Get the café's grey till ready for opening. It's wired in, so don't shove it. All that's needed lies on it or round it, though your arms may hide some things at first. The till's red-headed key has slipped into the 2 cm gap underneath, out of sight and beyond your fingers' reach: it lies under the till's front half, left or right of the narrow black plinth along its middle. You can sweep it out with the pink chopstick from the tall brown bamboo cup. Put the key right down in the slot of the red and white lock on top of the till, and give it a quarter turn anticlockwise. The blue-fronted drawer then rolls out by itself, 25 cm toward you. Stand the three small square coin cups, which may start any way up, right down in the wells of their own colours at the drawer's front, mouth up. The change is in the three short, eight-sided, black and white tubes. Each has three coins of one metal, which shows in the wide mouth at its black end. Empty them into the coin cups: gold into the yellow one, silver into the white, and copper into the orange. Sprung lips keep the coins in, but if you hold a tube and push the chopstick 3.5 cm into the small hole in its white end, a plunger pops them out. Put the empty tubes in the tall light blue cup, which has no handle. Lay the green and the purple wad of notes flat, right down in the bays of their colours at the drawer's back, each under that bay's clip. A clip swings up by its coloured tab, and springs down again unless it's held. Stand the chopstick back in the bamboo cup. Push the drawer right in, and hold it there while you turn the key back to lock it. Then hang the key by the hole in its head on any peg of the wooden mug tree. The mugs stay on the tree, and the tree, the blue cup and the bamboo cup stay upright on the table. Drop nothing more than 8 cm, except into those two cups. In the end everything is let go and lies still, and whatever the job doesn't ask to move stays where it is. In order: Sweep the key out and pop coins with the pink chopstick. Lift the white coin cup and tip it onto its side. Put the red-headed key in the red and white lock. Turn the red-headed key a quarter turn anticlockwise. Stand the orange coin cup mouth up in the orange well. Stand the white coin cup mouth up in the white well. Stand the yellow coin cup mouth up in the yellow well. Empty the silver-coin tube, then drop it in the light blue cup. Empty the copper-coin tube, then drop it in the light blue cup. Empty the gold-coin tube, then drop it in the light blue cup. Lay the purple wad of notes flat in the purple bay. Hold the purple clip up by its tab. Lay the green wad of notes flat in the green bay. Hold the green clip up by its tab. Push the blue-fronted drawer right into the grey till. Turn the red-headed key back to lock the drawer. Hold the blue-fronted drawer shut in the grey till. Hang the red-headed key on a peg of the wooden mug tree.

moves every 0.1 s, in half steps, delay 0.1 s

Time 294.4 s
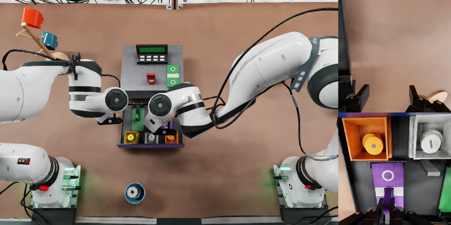C569 R495743338503597525400503500013e595615320 L426733353462586535407466484069e390588277

R498498504510500506490 L506504496
R498498504510500506490 L506504496
R498498502508498506490 L506504496
R498498502504498506490 L506504496
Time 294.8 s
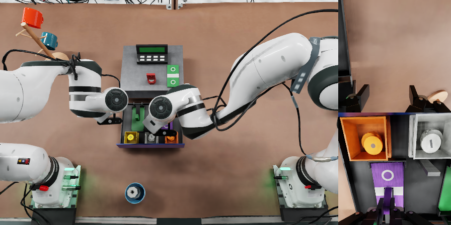C569 R495743338502596528400502501013e594614319 L426733353462586535407466485069e390588277

L506504496
L504504496
L504504496
L502504496
